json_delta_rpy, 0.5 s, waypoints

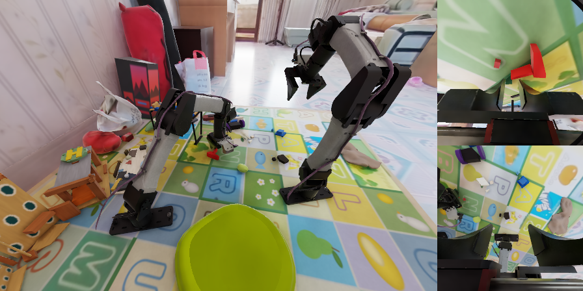R 279 -347 295, 45 3 -89, 1 -100 -3, 87. L 336 4 20, -3 3 -100, -39 92 4, 33. Camera -300 100 550, 76 -14 -63, -17 -98 0

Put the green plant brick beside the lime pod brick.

{"right": {"position": {"x": -0.1, "y": 0.0, "z": -0.3}, "grip": 1.00}, "left": {"position": {"x": 8.8, "y": -5.1, "z": -6.2}, "rotation": {"roll": -1.1, "pitch": -1.0, "yaw": 0.5}}}
